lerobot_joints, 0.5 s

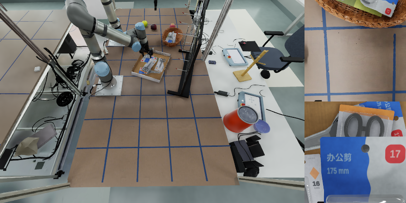R joints 113 -89 127 -136 -97 138, 377 -100 120, 14 -5 -99, -90 42 -14, 82. L joints -74 -84 -94 -92 90 16, 469 371 354, 0 0 -100, 0 -100 0, 87. Camera 433 -1113 997, -1 48 -87, 100 -1 -1
{"right_j1.pos": 112.9, "right_j2.pos": -88.7, "right_j3.pos": 127.1, "right_j4.pos": -136.2, "right_j5.pos": -96.8, "right_j6.pos": 137.7, "right_grip.pos": 93, "left_j1.pos": -73.7, "left_j2.pos": -83.9, "left_j3.pos": -94.4, "left_j4.pos": -91.7, "left_j5.pos": 90.0, "left_j6.pos": 15.9, "left_grip.pos": 100}

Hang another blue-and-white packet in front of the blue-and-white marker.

{"right_j1.pos": 114.2, "right_j2.pos": -85.1, "right_j3.pos": 122.1, "right_j4.pos": -146.5, "right_j5.pos": -102.0, "right_j6.pos": 118.4, "right_grip.pos": 47, "left_j1.pos": -73.7, "left_j2.pos": -83.9, "left_j3.pos": -94.4, "left_j4.pos": -91.7, "left_j5.pos": 90.0, "left_j6.pos": 15.9, "left_grip.pos": 100}
